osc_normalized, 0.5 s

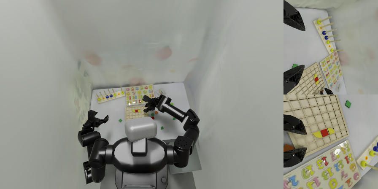R 493 -34 51, 15 47 -87, 95 -30 0, 36. L 375 328 217, 76 -24 -60, -30 -95 1, 92. Camera -120 -21 1444, 49 1 -87, 0 -100 -1

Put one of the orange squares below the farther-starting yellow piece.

[0.017, -0.243, -0.032, -0.002, 0.009, -0.434, 0.20, 0.000, 0.000, 0.000, 0.000, 0.000, 0.000, -1.00]
